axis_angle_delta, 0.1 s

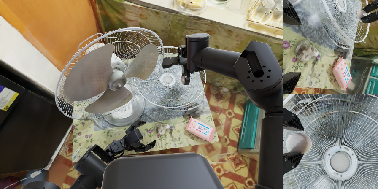R 540 -215 101, -10 -15 -98, 99 5 -10, 46. L 247 -24 83, 41 -71 -58, -87 -50 0, 97. Camera 143 21 898, 35 1 -94, 2 -100 0

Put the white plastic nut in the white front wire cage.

right position: -0.1 0.0 -0.2; rotation: -0.12 0.96 -0.25 0.3; gripper: 3.2
left position: 0.1 -0.5 -0.1; rotation: 0.79 0.31 -0.52 1.8; gripper: 9.7
